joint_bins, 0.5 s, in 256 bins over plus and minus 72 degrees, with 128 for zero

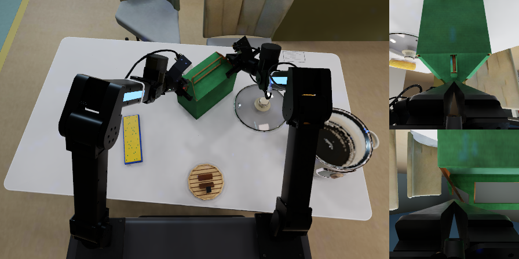R joints -1 142 92 25 -38 -22, 614 -159 197, 72 60 -35, -65 76 -1, 0. L joints -19 126 76 9 25 20, 494 4 205, 49 -58 -64, 77 64 1, 0. Camera -3 -4 912, 40 -2 -92, -4 -100 0

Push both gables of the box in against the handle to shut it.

129 127 125 131 129 129 0 127 131 131 128 127 127 1
